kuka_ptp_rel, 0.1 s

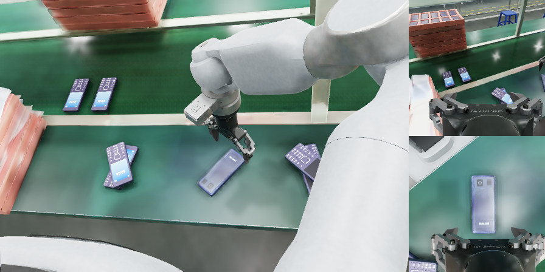R joints -156 -75 88 79 15 -4 -58, 461 -32 45, -7 6 -100, 61 80 0, 102. L joints 142 -53 -114 -121 -51 34 53, 300 464 325, 75 -31 -58, -39 -92 -2, 102. Camera -2 -214 863, 51 26 -82, 14 -97 -22

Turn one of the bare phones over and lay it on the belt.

R: PTP_REL {A1 0.11, A2 -0.04, A3 -0.14, A4 -0.07, A5 0.16, A6 0.21, A7 0.06}
